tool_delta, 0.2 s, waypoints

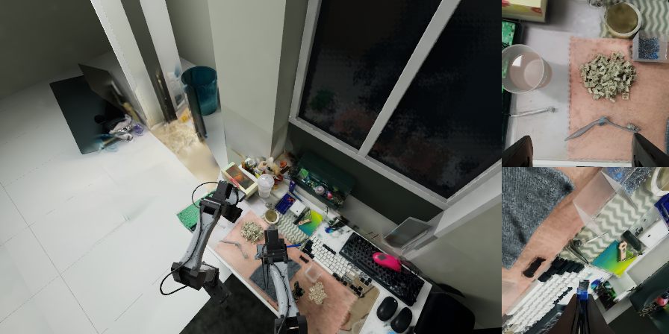R 142 1147 369, 31 85 43, -10 -42 90, 5. L -79 1022 496, 27 90 34, 79 -1 -61, 64. Camera 1301, 0 81 59, 100 0 0

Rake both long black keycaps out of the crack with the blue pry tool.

R454522467491500532495 L500500500500500500499
